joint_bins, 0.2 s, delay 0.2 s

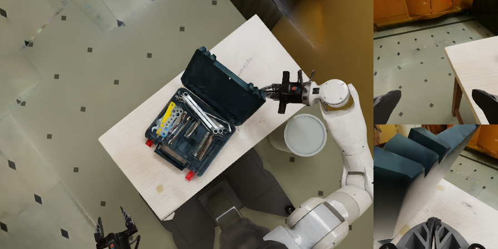R joints -118 -40 132 -101 26 24 69, 370 -386 215, 61 58 -55, 69 -72 0, 0. L joints 117 -80 -125 -135 7 49 -50, 355 319 172, 80 -16 -58, -24 -97 -6, 82. Camera 396 -71 1272, 5 -3 -100, -62 -78 0

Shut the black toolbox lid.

131 130 126 131 130 127 128 0 128 128 128 128 128 128 128 255
